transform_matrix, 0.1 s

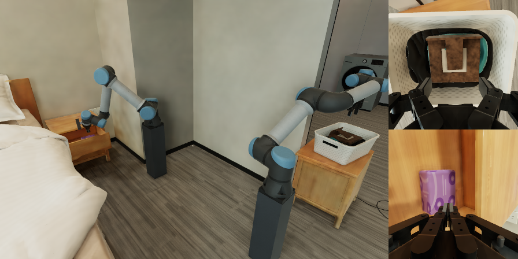R 437 -1001 474, -13 -67 -73, -13 -72 68, 1. L -835 666 768, 0 -1 -100, -98 22 -1, 72. Camera 977 1015 1338, -61 -67 -42, -74 67 0
right matrix: 0.982 -0.135 -0.133 0.437 -0.189 -0.716 -0.672 -1.001 -0.005 0.685 -0.729 0.474; gripper: 0.001
left matrix: -0.216 -0.976 0.004 -0.835 -0.976 0.216 -0.006 0.666 0.005 -0.006 -1.000 0.768; gripper: 0.072

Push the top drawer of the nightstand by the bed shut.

right matrix: 0.967 -0.140 -0.211 0.447 -0.252 -0.597 -0.761 -0.902 -0.019 0.790 -0.613 0.468; gripper: 0.000
left matrix: -0.215 -0.977 0.004 -0.835 -0.977 0.215 -0.006 0.666 0.005 -0.005 -1.000 0.768
